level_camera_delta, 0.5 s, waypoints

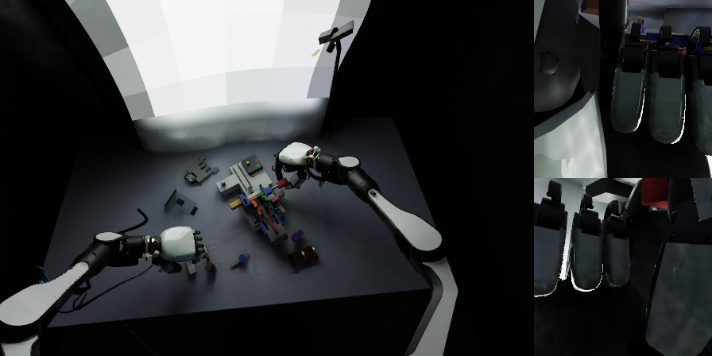R 53 873 422, -72 44 -54, 59 -2 -80, 18, tips 51 95 64, 57 54 70, 21 75 0, 32 74 -16, 44 72 -32. L -237 903 168, 26 77 -58, 91 1 42, 32, tips 37 -102 68, 39 -48 75, 15 -76 5, 30 -74 -7, 46 -73 -20. Camera 953, 0 89 45, 100 0 0

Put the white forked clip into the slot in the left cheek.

R502500501500500501493t500501500 L504536495499500500506t500500500i500500500m500500500
